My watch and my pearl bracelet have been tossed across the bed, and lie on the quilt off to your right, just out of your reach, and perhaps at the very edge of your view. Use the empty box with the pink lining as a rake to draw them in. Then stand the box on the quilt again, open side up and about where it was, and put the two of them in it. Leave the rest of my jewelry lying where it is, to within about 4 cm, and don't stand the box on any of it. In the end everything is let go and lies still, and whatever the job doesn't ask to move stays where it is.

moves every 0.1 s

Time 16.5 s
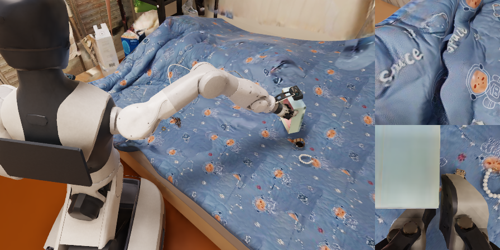C549 R637694436589544509509501400002e520620408 L352708505524528593597501475126e321698369

R510489468502501493499
R511492468502501492499
R512498467502500492499
R512501466502500492499
R512504465502501491499
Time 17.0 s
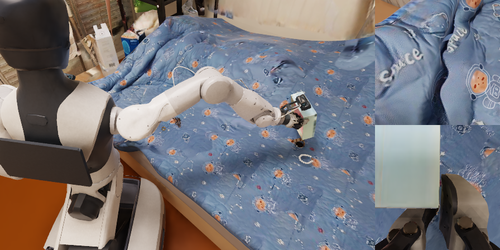C549 R643691420595529510509504400002e523621401 L352708505524528593597501475126e321698369

R512504466502501491499
R513504466501500492499
R513502467501500491499
R514504469501500491499
R514507471502500492499
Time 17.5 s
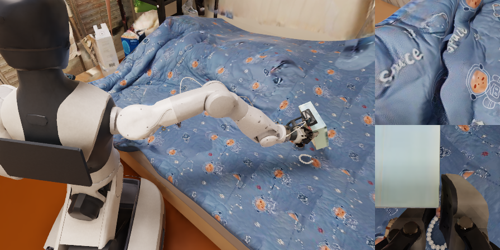C549 R650693404598514510510505401002e528631394 L352708505524528593597501475126e321698369

R508504483501500496499
R507508491501500498499
R510511496501500497499
R509513492
R506511496
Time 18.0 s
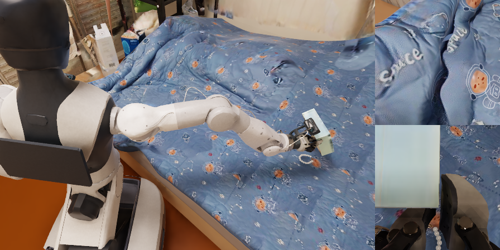C549 R654699399599510510510505401002e530641388 L352708505524528593597501475126e321698369

R503510501
R502510500
R502508500
R502506499
R502506500
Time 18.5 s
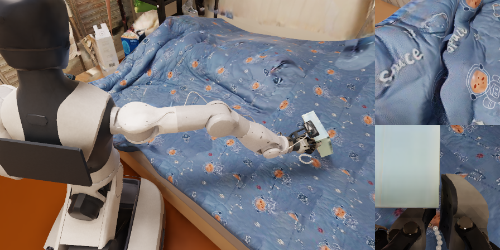C549 R656703399599510510510505401002e530647387 L352708505524528593597501475126e321698369

R502507500
R501507499
R500504499
hold
hold
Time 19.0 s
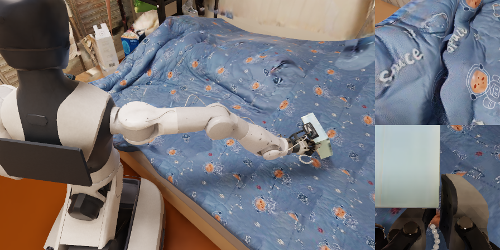C549 R656705399599510510510505401002e530650387 L352708505524528593597501475126e321698369

hold
hold
hold
hold
hold
R501508500
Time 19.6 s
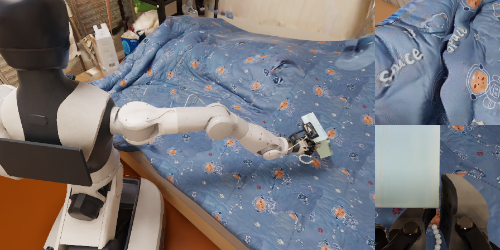C549 R656705399599509510509506401002e530651387 L352708505524528593597501475126e321698369

R501515500
R500520499
R499519499
R497513499
R496507499
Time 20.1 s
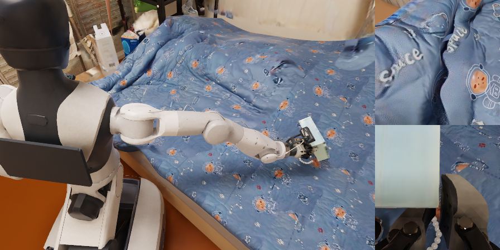C549 R656712399599509510509506401002e528660389 L352708505524528593597501475126e321698369

R495505498
R493507498500499501499
R492507496
R492506495500500502499
R490505496501499503499
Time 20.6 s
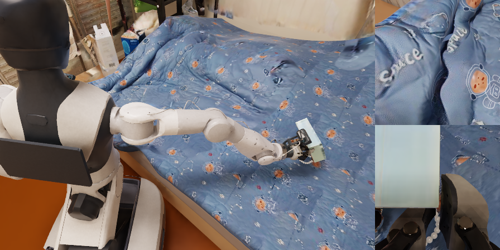C549 R652715399599510511511507401002e529656388 L352708505524528593597501475126e321698369

R488504495
R485505494501500503499
R484506495501500503499
R483506495501500504499
R481506496500499504499
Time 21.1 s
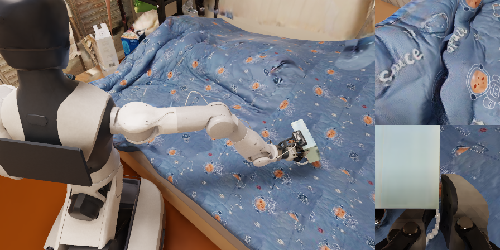C549 R645715397598513513512509401002e530646386 L352708505524528593597501475126e321698369

R478506496499498504499
R476505496499498505499
R476504495499499505499
R476504494498499504499
R475504494499499504499
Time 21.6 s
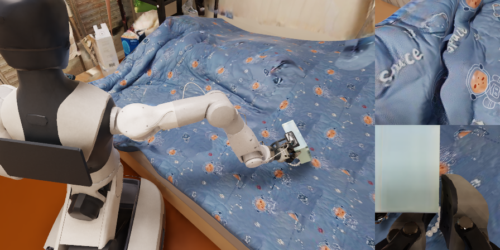C549 R634715395597518516514509401002e529637392 L352708505524528593597501475126e321698369

R475504494499499504499
R476504494499499504499
R476504493499499505499
R475503493499499505499
R475503493498499504499
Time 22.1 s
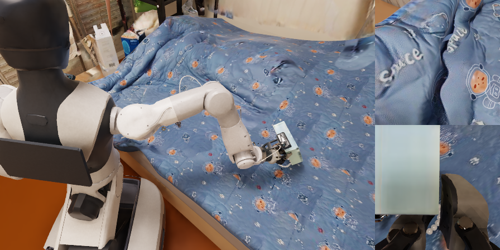C549 R622715393596524518516509402002e527630397 L352708505524528593597501475126e321698369

R475504493499499504499
R475504494499499504499
R475503495498499504499
R475503496499498504499
R480504496499498504499
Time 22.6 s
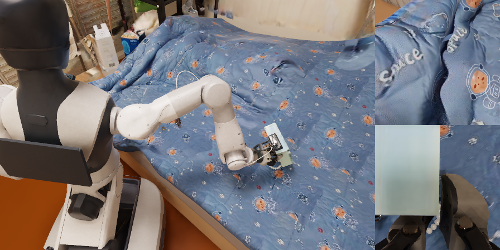C549 R611715391594528519517509402002e525626401 L352708505524528593597501475126e321698369

R484504496499499503499
R496497499
R507491502
R509471503
R507454502
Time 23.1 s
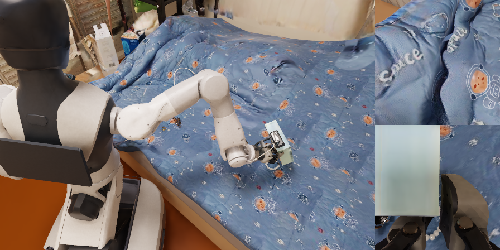C549 R612708392593531520518509402002e521619404 L352708505524528593597501475126e321698369

R497451504499500503499
R489455507499501506499
R481458514500501508499
R474462517501501511499
R469464519501501512499
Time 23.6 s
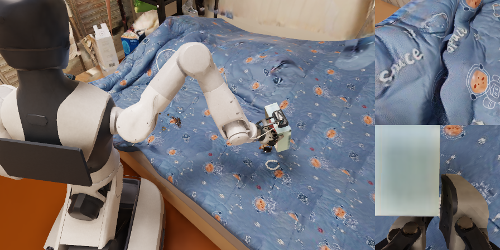C549 R603687399587545520516511402002e504597409 L352708505524528593597501475126e321698369

R468464520500501512499
R467466522500500513499
R468465523501500513499
R468465522501501512499
R468464523501501512499e456474474
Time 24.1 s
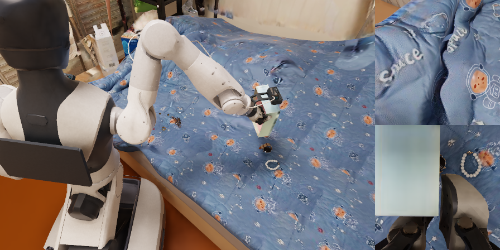C549 R586671410574565518512513402002e480579405 L352708505524528593597501475126e321698369

R468465525501500513499e461478471
R469463527502499512499
R483476517501499506499
R497491505
hold
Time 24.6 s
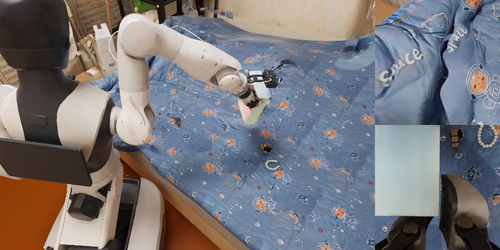C549 R576660418564574519511516402002e468574398 L352708505524528593597501475126e321698369

hold
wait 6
R500501504e500501502
R499505517499499501499e503503507
R497512535498498503499e507506515
R492521553498497506499e510510523
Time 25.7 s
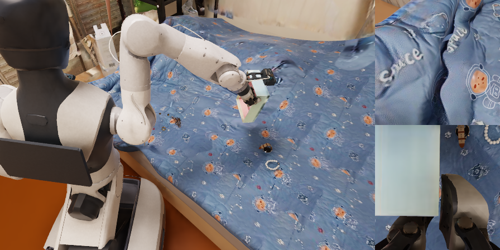C549 R576663426561577518511514402002e470575402 L352708505524528593597501475126e321698369

R484530568497495508499e512514529
R473541580497494511499e514519533
R459552588498495515499e516523536
R443562590499495519499e517528537
R426568588500496523499e516532537
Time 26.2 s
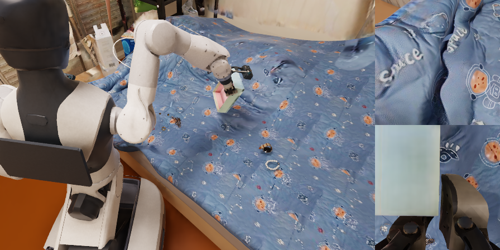C549 R555687467538591519513515402002e477586418 L352708505524528593597501475126e321698369

R410570582500498527499e516535535
R397566574499499530499e516538532
R390558563499500532499e514539529
R388545554500502533499e513539525
R393531544499504533499e512537520
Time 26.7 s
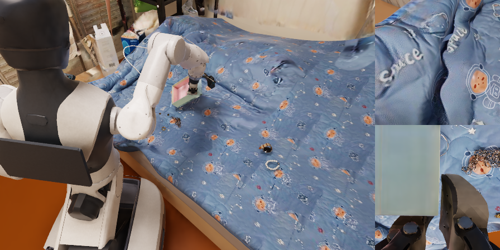C549 R503714499485597517501517402002e484604432 L352708505524528593597501475126e321698369

R403518536499504532499e510535516
R419507529499504528499e509531513
R436500522499504523499e507526509
R454497517499504518499e505519506
R473497510499502511499e503513504
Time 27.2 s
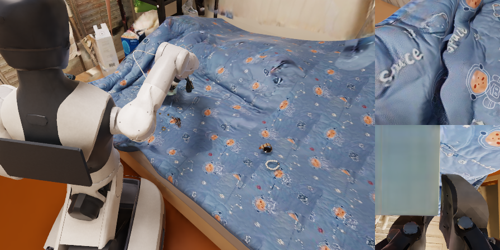C549 R470716511448584517487512402002e488617437 L352708505524528593597501475126e321698369

R489499504500501505499e501506502
R496499502
hold
R498500500
R498500500
R498500500
hold
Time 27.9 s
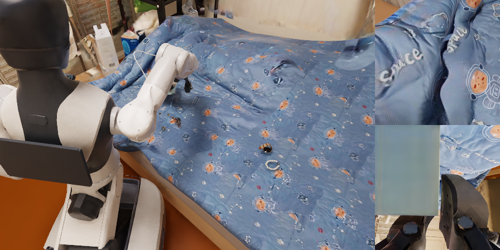C549 R468715512446582518486512402002e488619438 L352708505524528593597501475126e321698369

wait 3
R494512501500500503499
R488523502499499507499
R487530501498499508499
R489531501498499507499
R490529500499499507499
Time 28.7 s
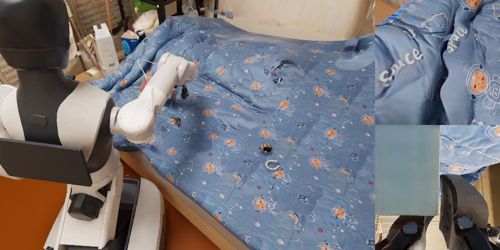C549 R462726513435575516486509401002e488631441 L352708505524528593597501475126e321698369

R491529500499499506499
R496518500499499503499
R497516500500499502499
R496515502500499502499e502522499
R497514499
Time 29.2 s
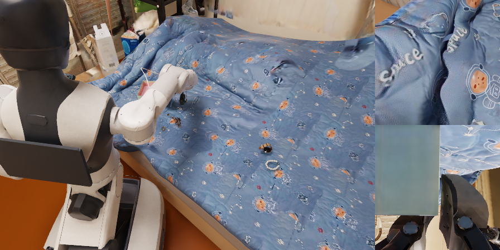C549 R459736513430570514486507401002e488644442 L352708505524528593597501475126e321698369

R500511501
R502511501501500500499
R501512499
R500507499
R500505500
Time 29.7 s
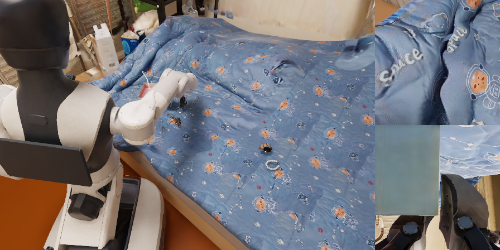C549 R459740513430570515485507401002e488650442 L352708505524528593597501475126e321698369

R500506500
R500507500500499500499
R500507500
R500508500
R500505499
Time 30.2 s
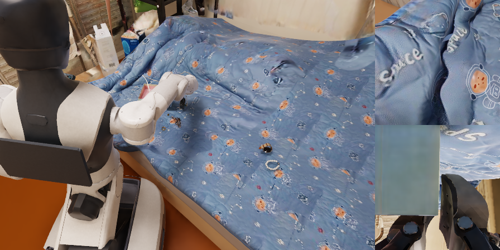C549 R459743513429569515486507401002e487654441 L352708505524528593597501475126e321698369

R500502499
hold
hold
R500499500500499500540
R500498500500500500540
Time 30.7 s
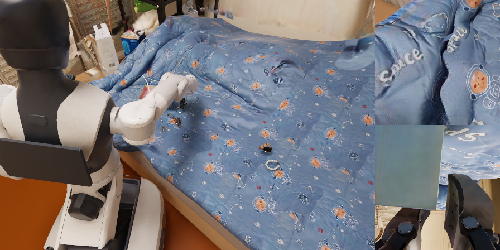C549 R459743513429569515486507401011e487654441 L352708505524528593597501475126e321698369

R502485500500500499540
R502470500500500499540
R511461501500501495540
R517462499499501492532
R524461498498501488516
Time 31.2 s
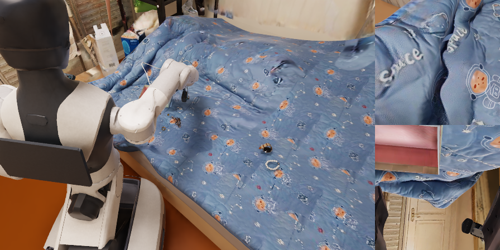C549 R464729512437577514487507401086e490635441 L352708505524528593597501475126e321698369

R530462497498502485505
R532462496498502483500
R532462496498501483500
R518476498499501491500
R505491500
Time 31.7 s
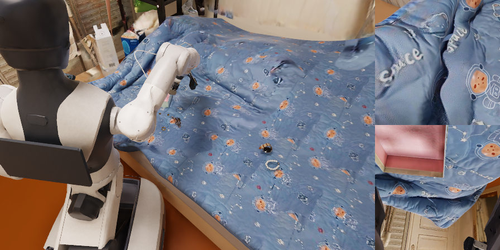C549 R477714511457589513486508401089e489617437 L352708505524528593597501475126e321698369

R499502497
hold
hold
hold
hold
R507502500501500498500e501500500
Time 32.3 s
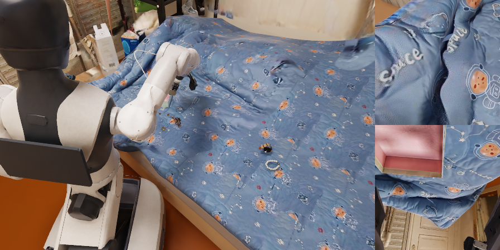C549 R477715511457590513486507401089e490617436 L352708505524528593597501475126e321698369

R530507500502502495500e506501497
R561513497504504490500e514503494
R593519491506506484500e521505490
R615521481507506480500e526506487
R632520467506505477500e529508483
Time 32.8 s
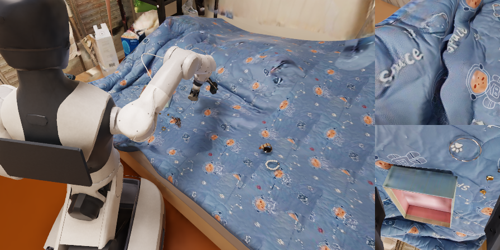C549 R518723506482595524483521404089e498619432 L352708505524528593597501475126e321698369

R641517450504504475500e532509480
R643514431501503475500e533511477
R637512414498500475500e532512474
R625509400495497476500e531513472
R608507389491496479500e529513470
